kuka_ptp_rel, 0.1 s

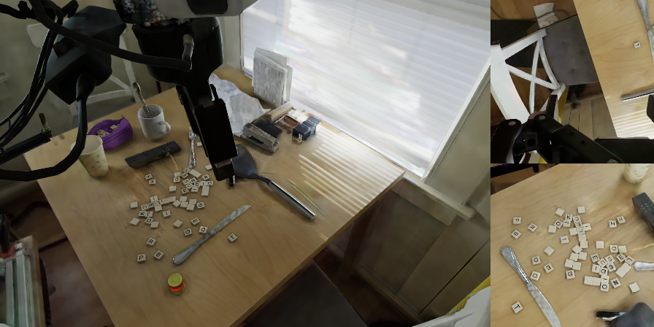R joints -7 -24 -3 -127 -6 110 1, 453 -102 467, 10 -10 -99, 14 99 -9, 88. Camera 352 -373 732, 33 63 -70, 88 -48 -1

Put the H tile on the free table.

PTP_REL {A1 0.78, A2 -0.18, A3 0.47, A4 -1.12, A5 0.19, A6 0.68, A7 -0.36}
